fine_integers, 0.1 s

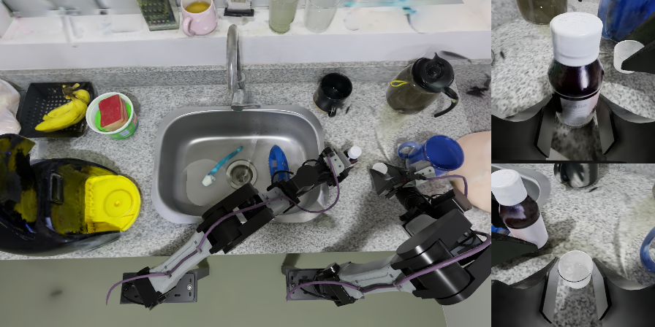R 315 -419 221, 92 36 -15, 37 -93 -1, 40. L 350 -328 199, 47 -88 2, -88 -47 0, 47. Camera 78 -20 1001, 32 0 -95, -2 -100 -1
31480,-41916,22116,-21719,-4045,-18646,3978,34978,-32789,19948,15438,-9290,15661,4710

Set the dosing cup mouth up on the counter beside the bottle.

31334,-42106,20334,-21543,-4080,-18768,2756,34978,-32789,19946,15438,-9290,15660,231
